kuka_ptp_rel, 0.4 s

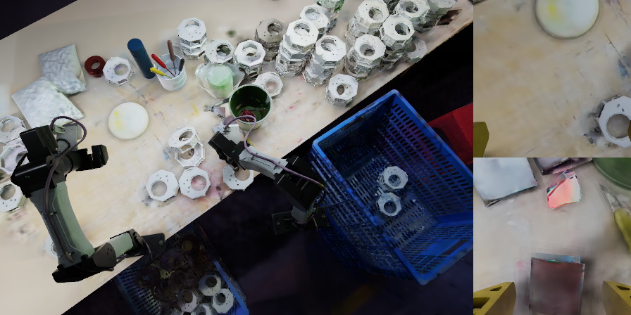R joints 42 102 61 -28 21 41, 319 -98 39, 48 -4 -88, -4 -100 2, 58. L joints 13 78 98 -83 6 12, 279 358 302, 46 1 -89, -1 -100 -1, 94. Camera -43 -60 1133, 28 -4 -96, -15 -99 0

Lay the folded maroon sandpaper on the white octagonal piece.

R: PTP_REL {A1 -0.07, A2 1.76, A3 -1.71, A4 3.65, A5 -0.03, A6 -0.06}
R: GRIP(59.3)
